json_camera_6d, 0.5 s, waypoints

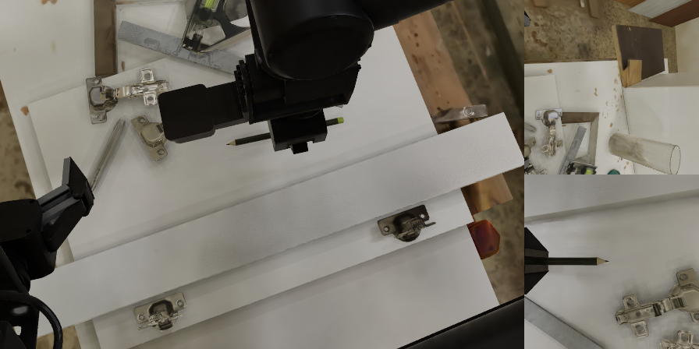R 31 -53 759, 0 17 98, -22 -96 17, 7. L -240 -6 630, -16 -67 72, 98 -18 5, 107. Camera 818, 0 -18 -98
{"right": {"position": [0.031, -0.053, 0.759], "rotation": [-0.977, 0.213, -0.034, -0.215, -0.962, 0.171], "gripper": 0.007}, "left": {"position": [-0.240, -0.006, 0.630], "rotation": [-0.099, -0.716, -0.691, 0.982, -0.183, 0.049], "gripper": 0.107}}

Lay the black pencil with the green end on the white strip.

{"right": {"position": [0.051, 0.007, 0.751], "rotation": [-0.958, 0.284, -0.046, -0.287, -0.942, 0.174], "gripper": 0.000}, "left": {"position": [-0.240, -0.006, 0.630], "rotation": [-0.099, -0.716, -0.691, 0.982, -0.183, 0.049], "gripper": 0.107}}
